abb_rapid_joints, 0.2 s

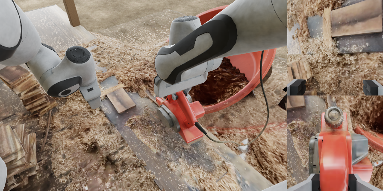R joints 8 -3 12 -142 0 133 44, 419 -116 222, -9 -5 -99, 37 -93 1, 32. L joints -1 11 4 -141 57 170 55, 520 267 163, 36 19 -91, -80 -44 -41, 78. Camera -60 25 725, 69 0 -72, -4 -100 -3
T_ROB_R: MoveAbsJ [8.3,-3.0,12.0,-141.9,-0.5,133.0,44.3], vmax, fine, tool0;
T_ROB_R: g_MoveTo 31.5;
T_ROB_L: MoveAbsJ [-0.8,10.6,4.3,-141.5,57.0,169.6,55.2], vmax, fine, tool0;
T_ROB_L: g_MoveTo 77.7;

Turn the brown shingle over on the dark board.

T_ROB_R: MoveAbsJ [7.2,-15.4,9.0,-149.4,3.5,134.2,37.7], vmax, fine, tool0;
T_ROB_R: g_MoveTo 0.0;
T_ROB_L: MoveAbsJ [-4.5,13.8,1.9,-137.2,55.7,165.6,50.6], vmax, fine, tool0;
T_ROB_L: g_MoveTo 77.9;
